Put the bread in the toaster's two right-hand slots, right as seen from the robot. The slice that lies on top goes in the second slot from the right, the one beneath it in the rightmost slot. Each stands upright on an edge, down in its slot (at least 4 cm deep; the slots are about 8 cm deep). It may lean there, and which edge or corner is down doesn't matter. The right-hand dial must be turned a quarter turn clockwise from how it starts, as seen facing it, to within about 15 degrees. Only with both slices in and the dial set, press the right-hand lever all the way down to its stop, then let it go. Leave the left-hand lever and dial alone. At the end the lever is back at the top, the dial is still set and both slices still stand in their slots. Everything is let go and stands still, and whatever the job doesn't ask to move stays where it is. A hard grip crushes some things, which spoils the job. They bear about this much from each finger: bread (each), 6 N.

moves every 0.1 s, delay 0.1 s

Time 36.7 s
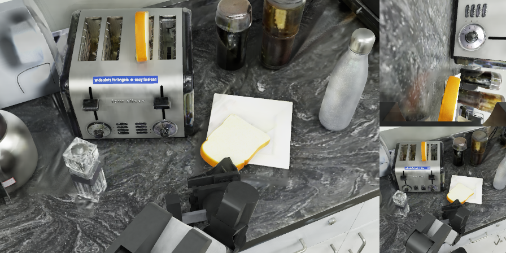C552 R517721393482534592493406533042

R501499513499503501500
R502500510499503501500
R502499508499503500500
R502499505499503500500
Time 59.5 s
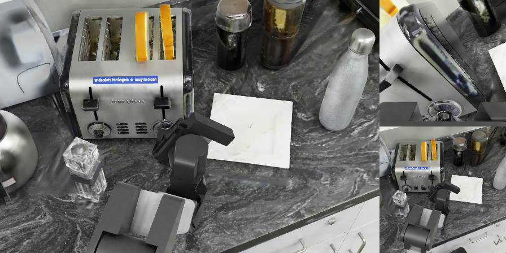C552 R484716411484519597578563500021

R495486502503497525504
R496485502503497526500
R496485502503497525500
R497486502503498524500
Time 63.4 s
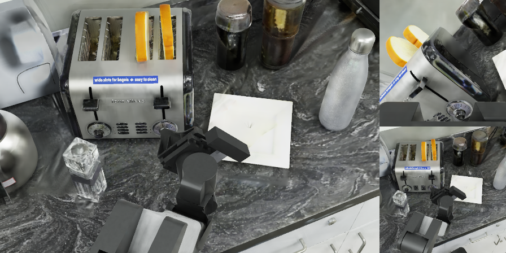C552 R486703403484504599569572508020

R498489488501505474493
R499487489501506473500
R499485490501506473494
R500482492502506473500
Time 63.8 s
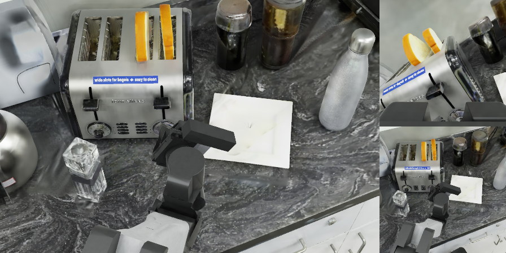C552 R485697402488503599584554508010

R502479493503506473495
R503475495503506472500
R503474497504506473500
R502473499504506474505
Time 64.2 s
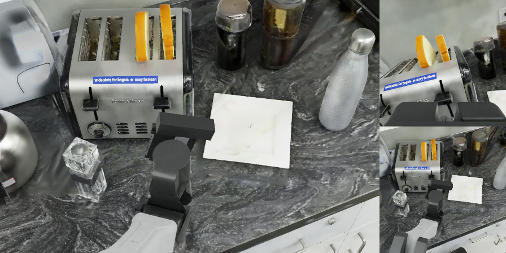C552 R485690401494502600596527506002

R502482504503505480496
R502490508501504485500
R502495509500503490500
R502501509499503493500
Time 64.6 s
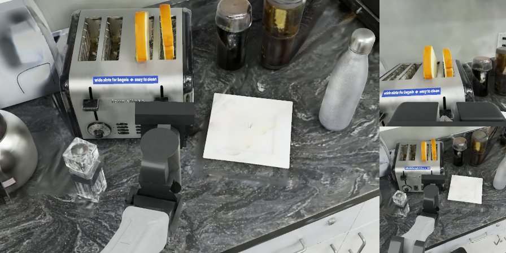C552 R485683404497498600600507503000

R500507508498502495500
R499507507498501496500
R499502507499501497500
R498498507
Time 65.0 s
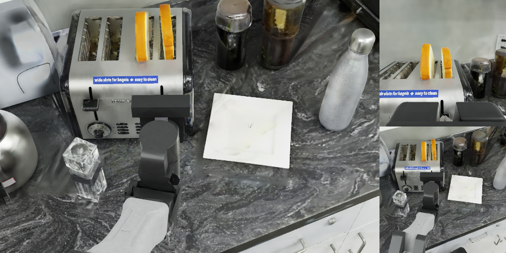C552 R486685407498500600600503502000

R498497507500501497500
R498498504
R498500501
R498501498
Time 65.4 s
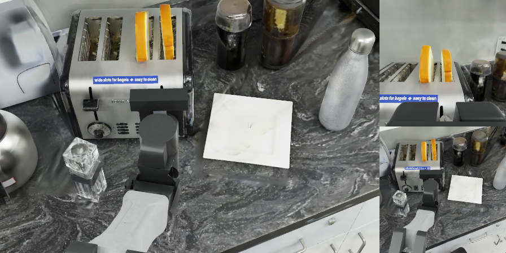C552 R486684410499499600600501501000

R498501498
R498501498
R498501498
R498501498
R499501498
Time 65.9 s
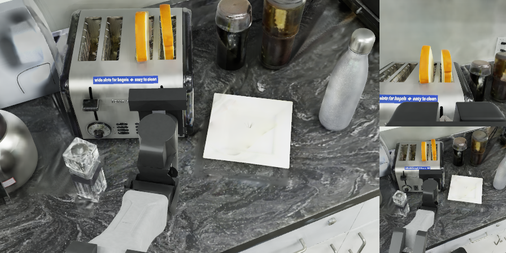C552 R485684410499499600600500501000

R499501498
R500500498
R500499498
R500498498
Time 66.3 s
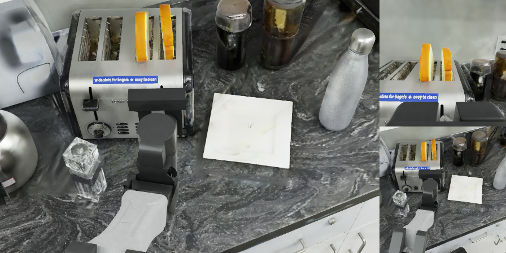C552 R485685410499500600600500501000

R500498498
R500498499
R499501499
R498505499
R498513499
R498521499
R499529499
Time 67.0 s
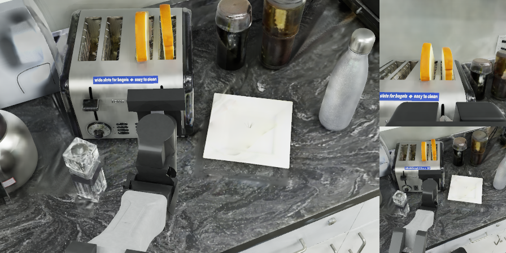C552 R485685410499500600600500501000

R500534501
R500537502
R500540501
R500547499496500501500
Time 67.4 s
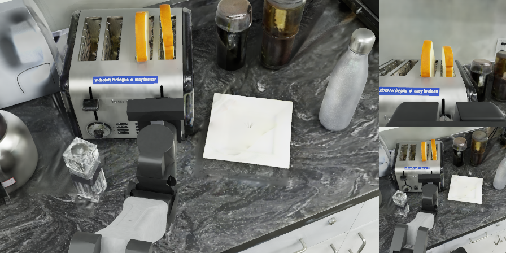C552 R485688410499495600600499501000

R500553498493500501500
R499556497490500502500
R500554497489500502500
R500554497488500502500
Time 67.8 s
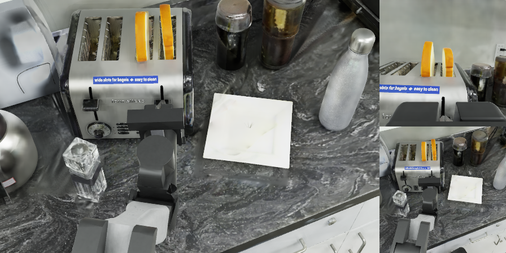C552 R485690410499488599600498501000

R499556496487500502500
R499559496485500502500
R499560496485500502500
R499562496484500503500
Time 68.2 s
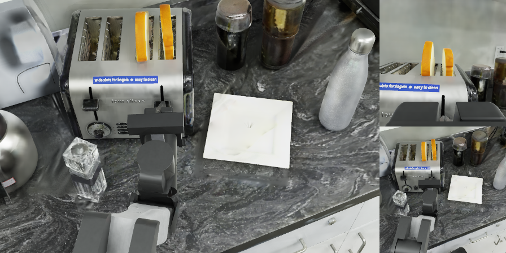C552 R485691411499485599600497501000

R499562495484500503500
R500559495484500503500
R500555495484500503500
R499554495483500503500
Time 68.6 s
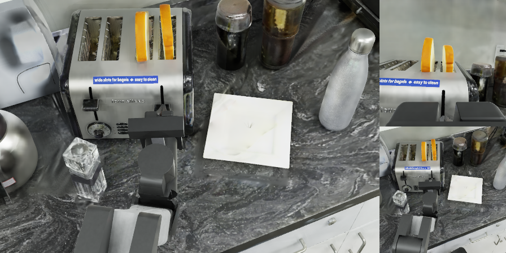C552 R485693411499485599600497501000

R499554495483500503500
R499555495483500503500
R499554495483500503500
R499550495484500503500
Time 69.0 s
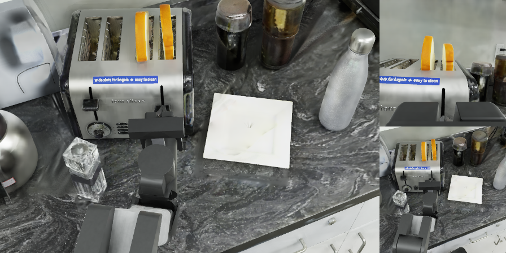C552 R485695411499487599600497501000

R499539495487500502500
R500528495490500502500
R500519496493500501500
R499513497495499501500
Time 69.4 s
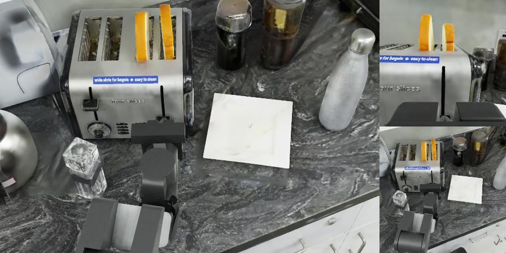C552 R485703410499494600600499501000

R499513497495499501500
R499513497495499501500
R499513497495499501500
R499513497495499501500
R499513497495499501500
R499513497495499501500
R499513497495499501500
R499513497495499501500
R499513497495499501500
R499508497495499501500
R499503497495499501500
R499491497495499501500
R499478497496499501500
R499467498497499501500
R500456500
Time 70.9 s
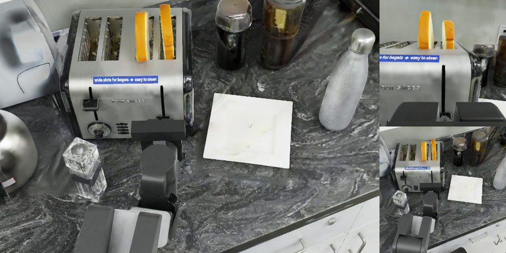C552 R485703409499500600600500501000

R500447499
R500437498506499499500
R501430488509499499514
R502425480512499499507
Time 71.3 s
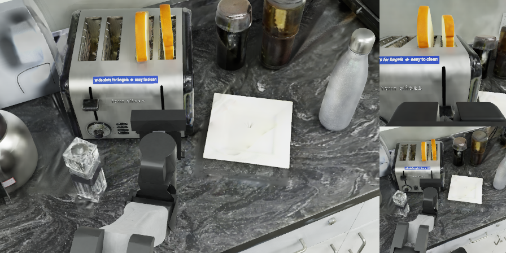C552 R484701406499513599600502501000

R502424487517499498525
R502428496519499498514
R503434492516499497516
R504434485514499497500
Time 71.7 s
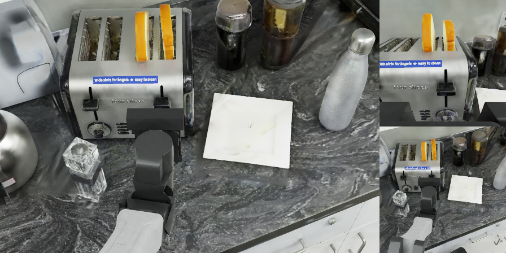C552 R483697400499517599600503501028

R504428488517499497500
R503427496521498497500
R501434501520498497500
R501435497517498497528
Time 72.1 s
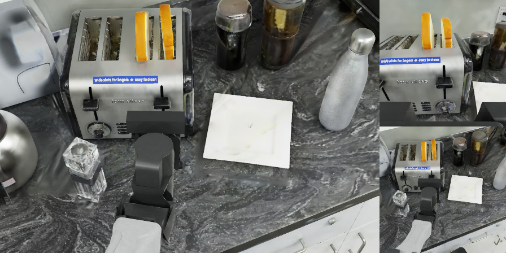C552 R484695395500521598600504499026

R502430493517498496528
R502426496520498496516
R503425503522498496500
R502427508523497495500
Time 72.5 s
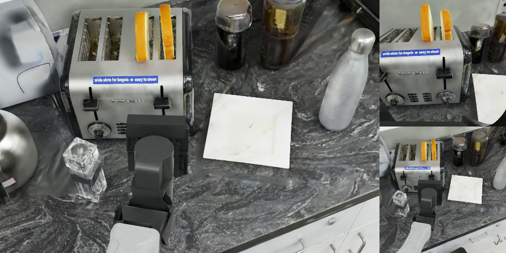C552 R484696390500527596600505499054

R502428510523497495500
R502426511525497495500
R502424512525498495500
R502428512524498495500
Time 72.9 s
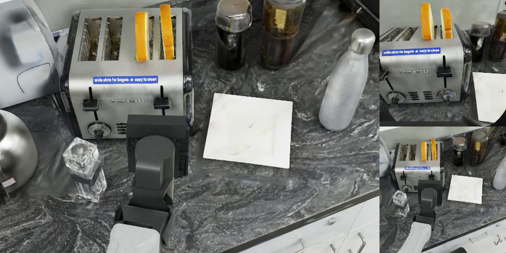C552 R484694390499526596600505499054

R501439506520498496500
R502457500514499497500
R502475498508500498500
R501483497505500499520
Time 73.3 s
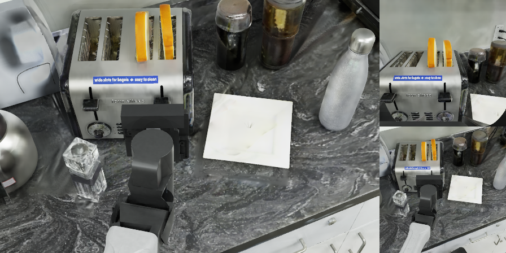C552 R484679390498513599600501501054

R501488497503500499520
R501490495502500499510
R501489494
R501489495
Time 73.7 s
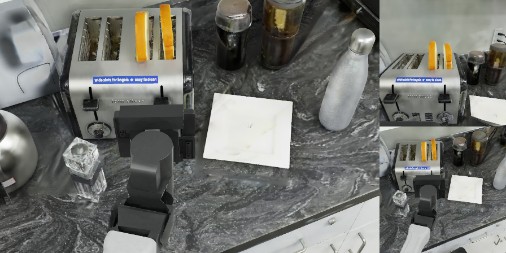C552 R484677389498512599600501502074

R501491498
R501492500
R501494502
R501493503
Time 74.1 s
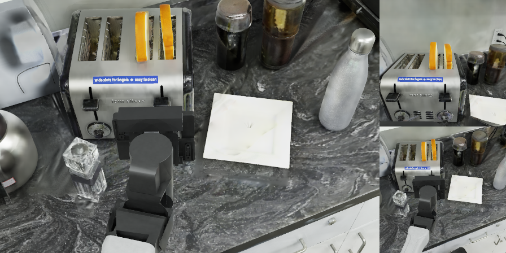C552 R484677387498512599600501502074

R502492503503501500500
R502492503503501500500
R502492503503501500500
R501495502
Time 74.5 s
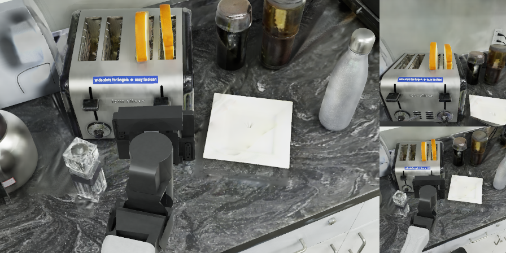C552 R484676387498512599600501502074

R501496502
R501496502
R501496502
R501497502
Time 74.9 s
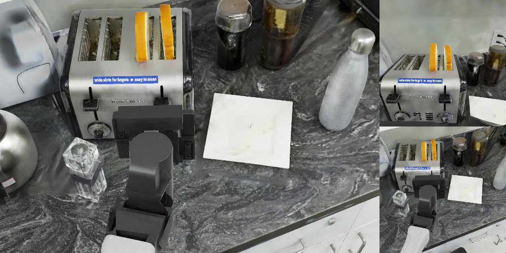C552 R484675387498511599600500502074

hold
hold
hold
R500502500
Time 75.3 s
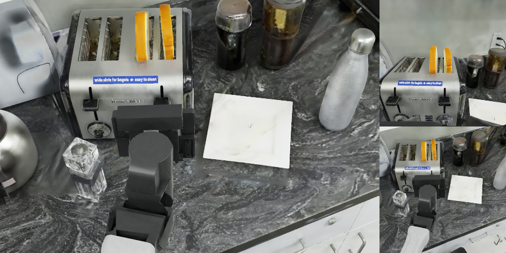C552 R484674387498510600600500502074

R500503500
R500502500
R500502500
R500502500
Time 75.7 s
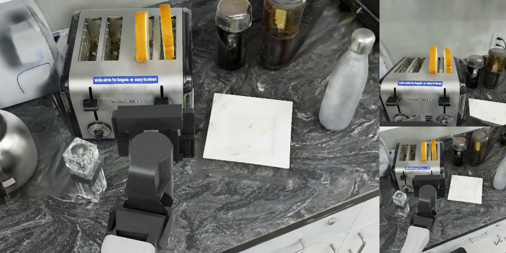C552 R484674387498510600600500502074

R500502500
R500502500
R500502500
R500502500
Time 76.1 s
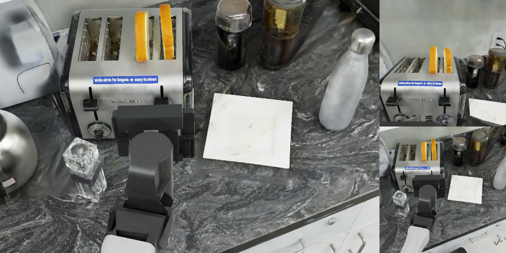C552 R484674387498510600600500502074

R500502500
R501502500
R500502500
hold
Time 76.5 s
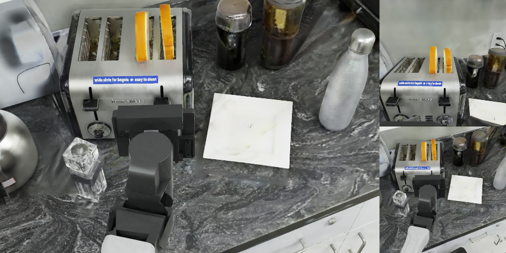C552 R484674387498510600600500502074

R500502500
done
